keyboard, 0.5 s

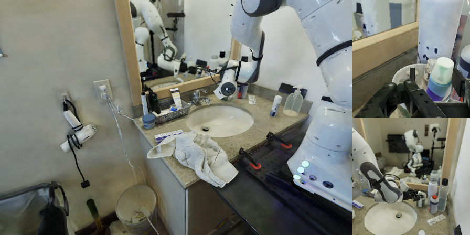R 341 404 1090, 29 25 93, 96 -1 -29, 52. Camera 523, -1 52 85, 100 3 0

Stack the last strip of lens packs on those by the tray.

> a13 r20 s48 k1 e3 j1 z9
